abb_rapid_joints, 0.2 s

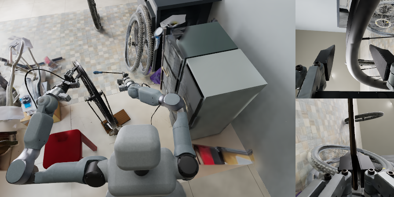R joints -153 -89 95 55 36 -26 12, 811 162 498, 88 36 -29, 33 -4 94, 8. L joints 89 0 -66 -96 -8 -17 13, 621 397 761, 91 -42 -5, -8 -6 -100, 52. Camera -145 -39 1574, 54 0 -84, -3 -100 -2
T_ROB_R: MoveAbsJ [-153.5,-89.4,95.5,55.5,35.6,-26.2,11.6], vmax, fine, tool0;
T_ROB_R: g_MoveTo 8.2;
T_ROB_L: MoveAbsJ [89.4,0.1,-65.9,-96.1,-8.3,-16.9,13.3], vmax, fine, tool0;
T_ROB_L: g_MoveTo 51.9;

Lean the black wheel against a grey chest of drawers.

T_ROB_R: g_MoveTo 0.0;
T_ROB_L: MoveAbsJ [90.3,2.3,-65.1,-95.3,-9.3,-16.5,11.5], vmax, fine, tool0;
T_ROB_L: g_MoveTo 51.8;
